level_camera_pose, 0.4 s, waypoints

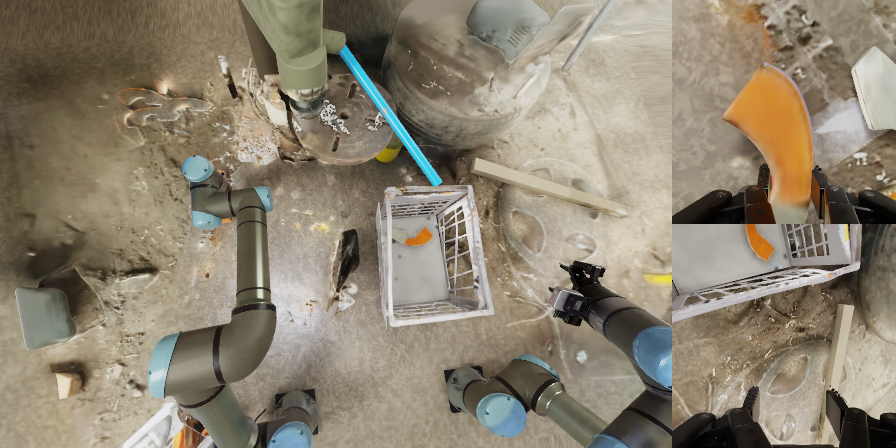R 581 669 12, 26 88 40, 16 -45 88, 58. L -335 1059 306, 0 100 0, -73 0 69, 34. Camera 1113, 5 98 21, 100 -6 0
R645667253526588540516455588058 L416765327500600500427500569034

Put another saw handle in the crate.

L439750329505600504425501567000
